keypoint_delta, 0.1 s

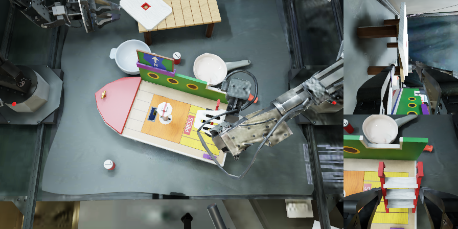R 146 678 196, 14 88 45, 96 -2 -26, 57. L -171 715 570, 96 12 25, 12 -99 1, 31. Camera 825, 1 95 30, 100 -1 0

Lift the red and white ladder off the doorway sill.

R544499496497512465469516478 L500500500501495500500504500
